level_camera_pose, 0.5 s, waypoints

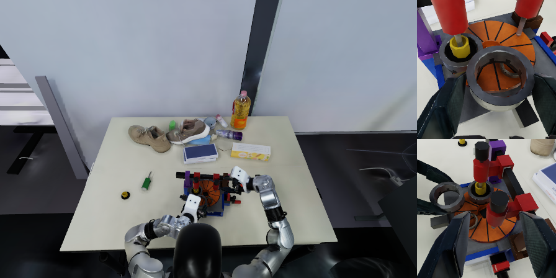R 90 775 433, -83 49 26, 29 -2 96, 44. L -9 848 386, 36 47 81, 92 -2 -39, 56. Camera 987, 2 75 66, 100 -3 0
R522694358417549526529498596044 L498712346536547581592498461056

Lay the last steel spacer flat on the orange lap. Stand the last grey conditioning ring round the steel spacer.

R524695361417549526528498596044 L505714349537547580591499459014
